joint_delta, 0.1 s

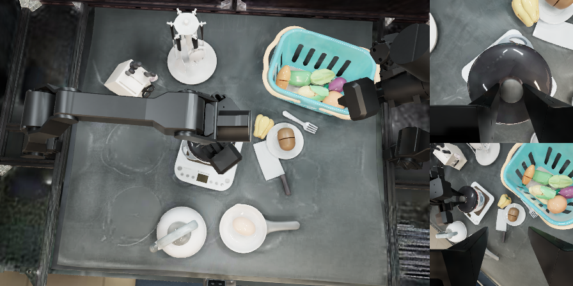R joints -16 67 92 -86 0 55, 52 -237 296, 11 47 -87, 39 -83 -40, 49. L joints 2 118 110 -73 -7 -39, 12 29 126, 13 -16 -98, -79 -62 0, 24. Camera -169 13 908, 21 1 -98, 3 -100 0

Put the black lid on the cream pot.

R500500500500500500501 L501491476520500504494
